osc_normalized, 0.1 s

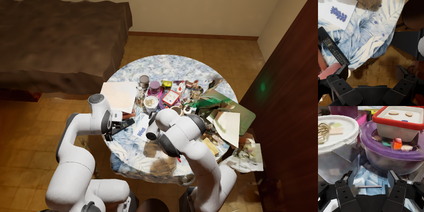R 602 -12 49, 83 -17 -53, -21 -98 0, 61. L 324 273 297, -4 0 -100, -100 -1 4, 85. Camera -126 4 1250, 56 -1 -83, -2 -100 0

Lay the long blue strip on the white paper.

[0.000, 0.000, 0.000, 0.003, 0.005, 0.005, -0.44, 0.000, 0.000, 0.000, 0.000, 0.000, 0.000, -1.00]
